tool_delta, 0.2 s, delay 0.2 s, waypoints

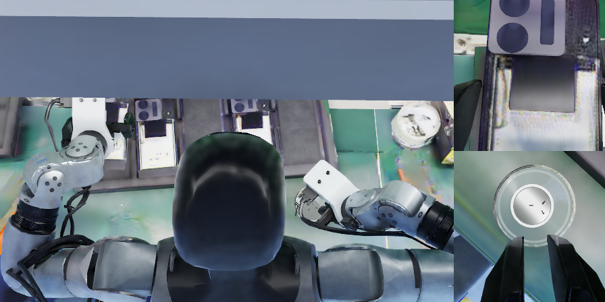R 174 959 243, -26 93 26, 72 0 70, 14. L -207 882 384, 1 67 74, 100 0 -2, 77. Camera 1044, 0 94 34, 100 0 0

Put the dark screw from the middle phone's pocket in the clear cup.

R503499480501502499541 L500500500501500500490
